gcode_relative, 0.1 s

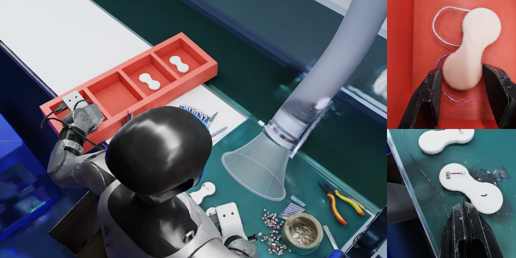R 171 -4 28, 34 65 -68, 88 -47 0, 0. L 108 494 21, 5 55 -83, 100 -10 0, 37. Camera -162 -245 989, 41 42 -81, 72 -70 0

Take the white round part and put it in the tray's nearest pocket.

T2 G91 G1 X0.3 Y0.1 Z-0.2 A0.0 B0.0 C0.0 S23.8
